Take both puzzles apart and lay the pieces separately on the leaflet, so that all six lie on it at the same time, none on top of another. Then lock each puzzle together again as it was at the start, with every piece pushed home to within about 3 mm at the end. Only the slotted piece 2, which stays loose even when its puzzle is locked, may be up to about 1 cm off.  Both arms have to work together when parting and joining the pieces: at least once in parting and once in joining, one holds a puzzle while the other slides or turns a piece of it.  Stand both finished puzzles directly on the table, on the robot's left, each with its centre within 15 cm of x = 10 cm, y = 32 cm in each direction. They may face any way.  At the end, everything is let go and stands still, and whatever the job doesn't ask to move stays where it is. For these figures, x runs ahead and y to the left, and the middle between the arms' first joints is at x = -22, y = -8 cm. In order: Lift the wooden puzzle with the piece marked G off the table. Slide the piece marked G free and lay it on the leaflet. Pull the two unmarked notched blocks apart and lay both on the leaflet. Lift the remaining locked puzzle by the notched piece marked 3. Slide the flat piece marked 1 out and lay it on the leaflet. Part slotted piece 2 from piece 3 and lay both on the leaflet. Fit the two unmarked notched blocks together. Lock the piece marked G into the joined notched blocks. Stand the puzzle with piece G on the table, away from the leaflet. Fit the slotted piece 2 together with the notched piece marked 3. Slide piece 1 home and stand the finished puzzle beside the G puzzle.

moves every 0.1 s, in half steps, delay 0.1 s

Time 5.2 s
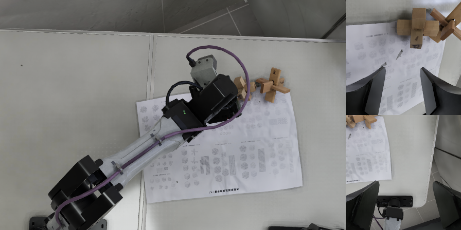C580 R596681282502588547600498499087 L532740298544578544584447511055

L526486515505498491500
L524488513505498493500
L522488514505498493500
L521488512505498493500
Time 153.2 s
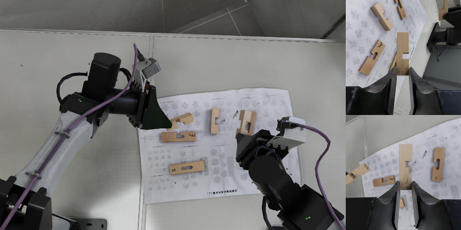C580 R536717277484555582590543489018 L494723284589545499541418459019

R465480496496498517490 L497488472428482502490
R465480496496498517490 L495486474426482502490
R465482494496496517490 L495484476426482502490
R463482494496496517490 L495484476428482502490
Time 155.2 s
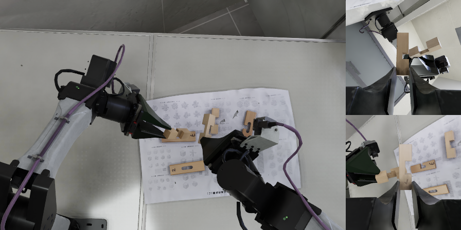C580 R515710274469557576575564482018 L493716278588541478540457581019

R456488487492494517490 L495486491424480506490
R456488487492494519490 L495490489424482506490
R455490489494494517490 L495492489430484506490
R459496490494494515490 L495496489438486505490
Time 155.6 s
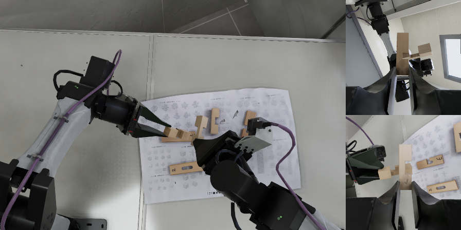C580 R511710273467558574572567480018 L493715278589539476534478591019

R461494492496494515490 L495498489448490504490
R465494494498494514490 L495498489456492503490
R465490496500494514490 L497500488462494502490
R464492498502494514490 L497500488468494500490
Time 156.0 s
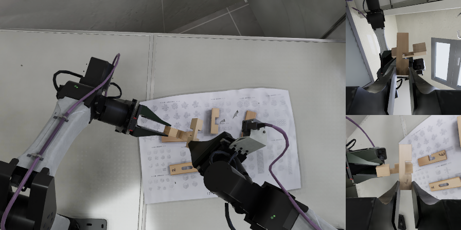C580 R508712272466559573571567479018 L493714278589538475531488594019

R466494498501494512490 L497500488470496499490
R468494500501496512490 L497500488472496499490
R470494499501496512490 L497500488474496499490
R474492501501496512490 L497500488474496499490
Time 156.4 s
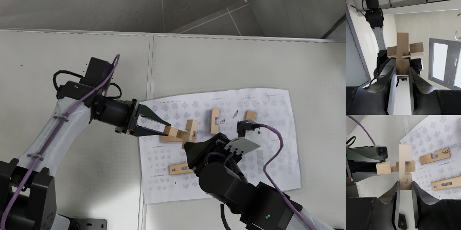C580 R506713271465560572571567479018 L493714279589538475531490595019

R478488502503498512490 L496500486474498499490
R482488502503498510490 L494500487476498499490
R484490502503496510490 L494500487476498499490
R484490504503498508490 L496500486476498499490
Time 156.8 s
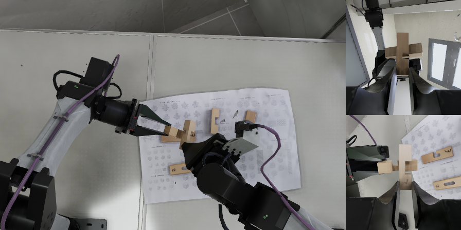C580 R505713271464559572570568479018 L493714279589538475530491595019

R486490504503498508490 L496500486476498499490
R486490504503498508490 L495500489476498499490
R486490504503498508490 L497500488476498499490
R486490504503498508490 L497500488476498499490
R486490504503498508490 L497500488476498499490
R486490504503498508490 L495500489478498498490
R488492501501498508490 L497500488478498498490
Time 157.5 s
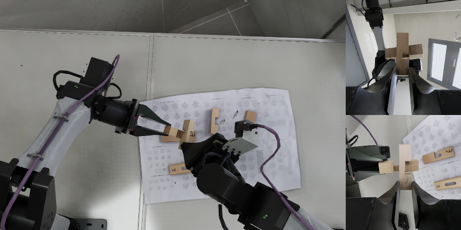C580 R504712271463558573569569480018 L493714279589538475530491595019

R492496501 L497500488476498499490
R494500499 L497500488476498499490
R496502498 L497500488478498498490
R498502498 L497500488478498498490
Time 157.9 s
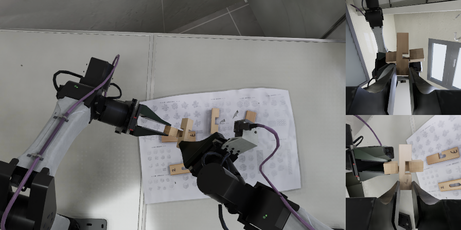C580 R503711272462557573568571480018 L493714279589538475530491595019

R498504496 L497500488478498498490
R498504496 L497500488478498498490
R498504496 L497500488478498498490
R498504496 L497502488478498498490
R498504496 L495504491482498500490
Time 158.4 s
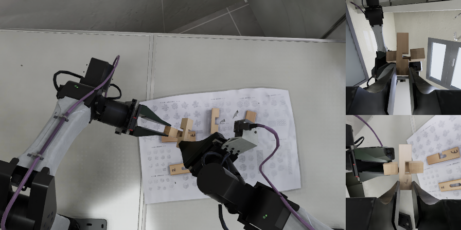C580 R503711272462557573568571480018 L493714278589536473530495595019

R498504496 L497502492486498500490
R498504496 L497502492490498501490
R500504498 L497504494492500501490
R500504498 L497504494492500501490
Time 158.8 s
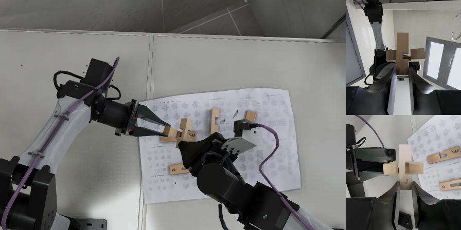C580 R503711272461557573567571480019 L493714278590535473530498595019

R502504500 L497504494494500501490
R502504500 L497504494
R502504500 L497502494
R502504500 L497502494
R502504500 L497502494
R502504500 L497502494
R502504500 L497502494
R502504500 L497502494
R502506500 L500502496
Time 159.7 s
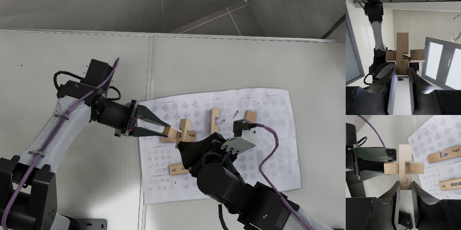C580 R503711271461557572567571480019 L493714277590535472529500596019

R500508498502502500490
R500510496
R499512494504504500490
R499512494504506498490
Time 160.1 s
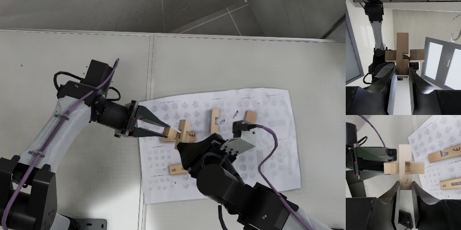C580 R502712271460556573567572481019 L492714277590535472529500596019

R498512496508510497490
R497514494510514497490
R496518498513518494490
R494520501517520494490
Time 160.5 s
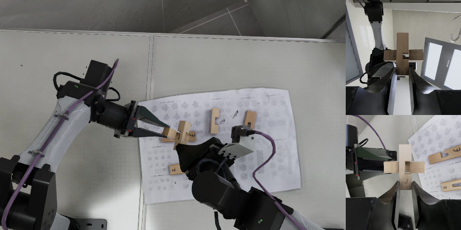C580 R501713270465553577567572481019 L492715277589535472529501596019

R492522503515518494490
R494522505512514497490 L502494498
R496520504508510497490 L504492498
R496522502504506498490 L504490498
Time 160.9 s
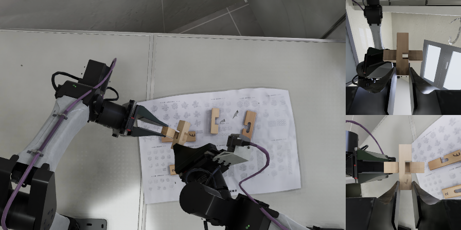C580 R500714271472548583567572481019 L491716278589537474528501596019

R496526504 L506490495499502494490
R496526504 L508488495499502494490
R498526502 L507486493499502492490
R498522502 L509484493499502492490
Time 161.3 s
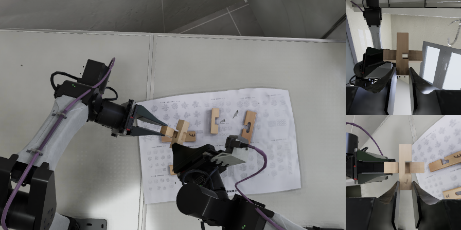C580 R500715271473547584566572481019 L491717278588539474528501596019

R500520502 L509482493499502490490
R500520502 L509482493499502490490
R500518500 L509480493499502490490
R500518500 L509480493499502490490
R500518500 L509480491499502490490
R500518500 L509480491499502490490
R500518500 L509480491499502490490
R502518500 L511480493499502490490
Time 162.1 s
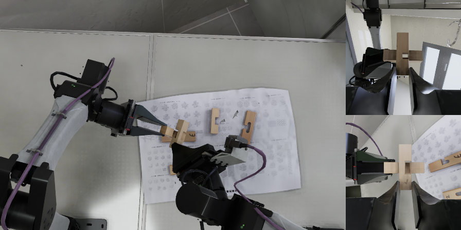C580 R499716271473547584566572481019 L490717279588540474527501596019

R502514500 L511478491499504488490
R502512500 L511476491499504488490
R502510500 L511474491499504488490
R502510500 L511474491497504488490
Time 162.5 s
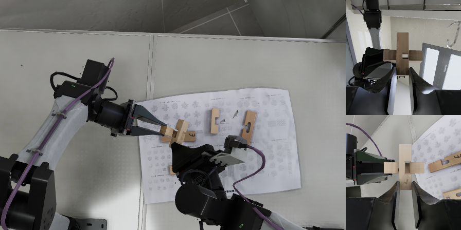C580 R499716271473546585566573481019 L490718279588540475527501596019

R502510500 L511474491497504488490
R502510498 L511474491497504488490
R504508498 L511474491497504488490
R504508498 L511474491497504488490
R504508498 L511474491497504488490
R504508498 L511476493497502488490
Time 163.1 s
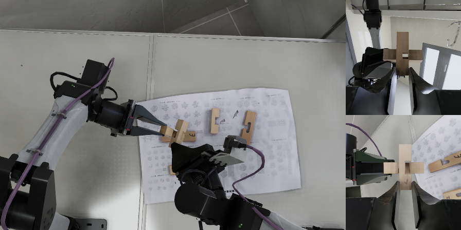C580 R499717271473546585566573481019 L490717279588540475527501596019

R504508498 L509478493497502490490
R504508500 L509480493497502490490
R504508500 L507482493497502492490
R506508499 L506486495497502494490
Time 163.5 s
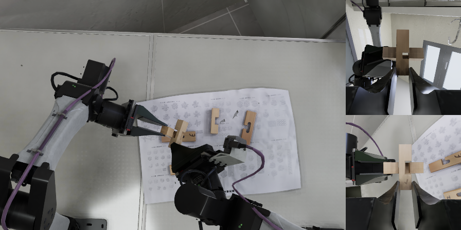C580 R499716271473546585566573481019 L491716278589537474528501596019

R506510499 L506488495
R506510499 L504490496
R506510499 L504492496
R506510499 L504494496
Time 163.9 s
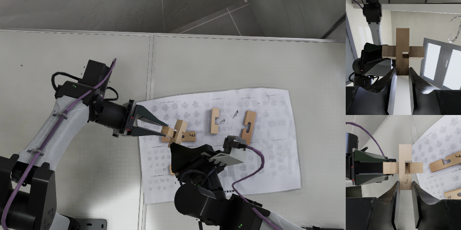C580 R499716271473546585565573481019 L491715278590535474528501596019

R506510499 L504494498
R508510499 L504494498
R508510499 L504494498
R508510499 L504494498
R508510499 L504494498
R506510499 L502494498
R508510499 L502496498
R508510499
R508512499
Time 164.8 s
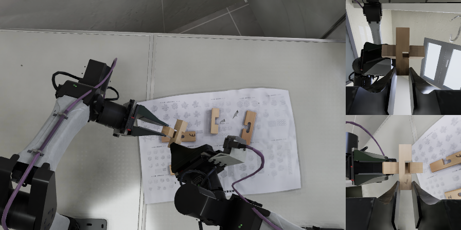C580 R499716271473546585565574481019 L492715278590535473528501596019

R508512499
R508510499
R506508499498498496490
R506506497496496498490
R504504496496494500490
R503502494497492508490
R503500492498490514490
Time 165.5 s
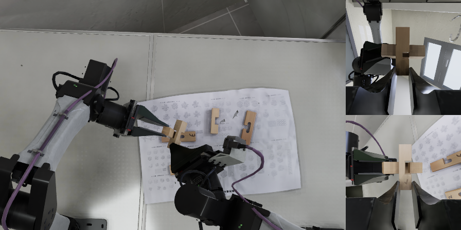C580 R498716271472545585564575482019 L492714278590535473529501596019

R503500492499490524490
R503502494501488528490
R502502496502488532490 L498500504
R500504496502486534490 L498500504
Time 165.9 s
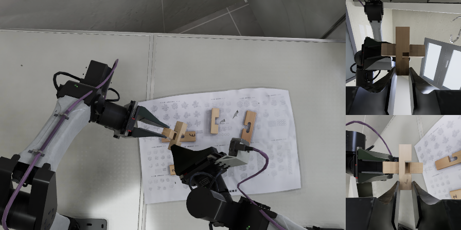C580 R499717270463538585553584485019 L492714277589535472529503596019

R500502496501486530490 L498500504
R498502496503488524490 L498500504
R498500496502488516490 L498500504
R498498496499490508490 L498500504
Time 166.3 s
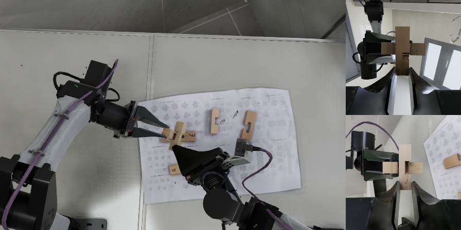C580 R499718270456530584540591489019 L492714277589535472529503596019

R498498496498492504490 L498502504
R498498496498492500490 L498502504
R498498496498492500490 L498502504
R498498496498492498490 L498504504
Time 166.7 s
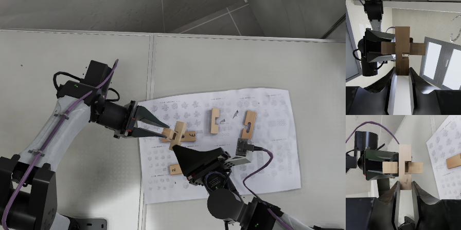C580 R499718270454529584538592489019 L492714277590534472529503596019

R498500496498494498490 L498504504
R498500496498494498490 L498504504
R498500496498494498490 L498504504
R498500496498494498490 L498504504
R498500496498494498490 L498504504
R498500496498494498490 L498504504
R498500496498494498490 L498504504
R498500496498494498490 L498504504
R498500496498494498490 L498504504
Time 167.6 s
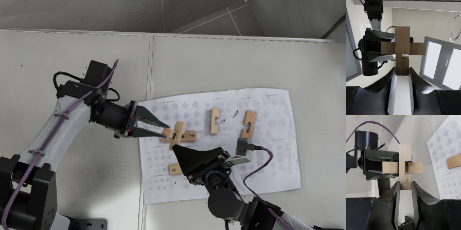C580 R499718271454529584538592489019 L492714277590534472529503596019

R500500496 L498504504
R499498494 L498504504
R499498494 L498504504
R499498494 L498504504
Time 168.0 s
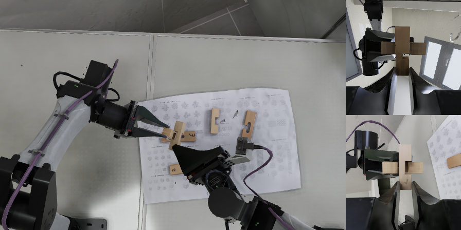C580 R499718271453529583538592489019 L492714277590534472529503596019

R500500496498494500490 L498504504
R502500496498492502490 L498504502
R504500496499488508490 L498504502
R506502495498484514490 L498504502
R508502495498480518490 L498504502
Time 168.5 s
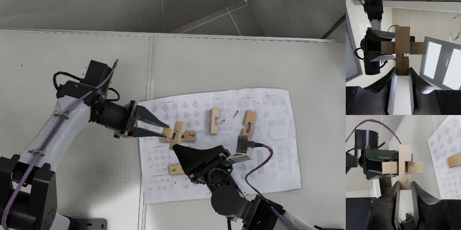C580 R500719271450529581536593489019 L492714277590533472529502596019

R506496497501476524490 L498506502
R498484496503476526490 L498508502504500504490
R492470499507478527490 L496514502505500508490
R486462500509484523490 L496518502505500511490
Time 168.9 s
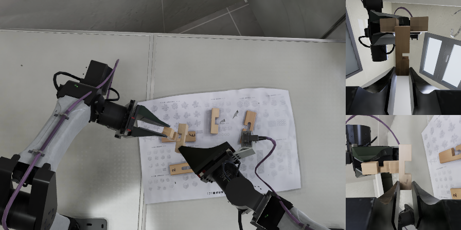C580 R503724270440530574531594488019 L492712277591530472529502596019

R486460500508488519490 L496518502505500511490
R486460500510492515490 L496518502505500511490
R488460501510496515490 L496518502505500511490
R488460501509496513490 L496518502505500511490
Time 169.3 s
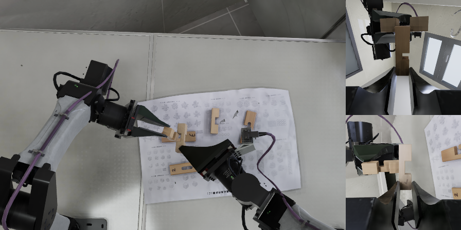C580 R503724271437528572529595488019 L492712277591530472529502596019

R488460501509496513490 L496518502505500509490
R488460501509498513490 L496518502505500509490
R488460501509498513490 L496518502505500509490
R488460501509498513490 L496518502505500509490
